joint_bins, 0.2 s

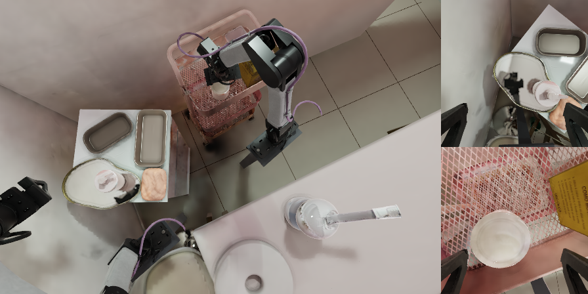R joints 2 111 53 -23 14 30, 332 -337 96, 16 -24 -96, -49 -86 14, 89. L joints 12 74 90 -80 7 12, 272 349 422, 45 -3 -89, -3 -100 1, 90. Camera 2 -3 969, 12 -14 -98, -65 -76 3

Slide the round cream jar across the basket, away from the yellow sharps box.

127 131 127 132 122 126 255 128 128 128 128 128 128 255
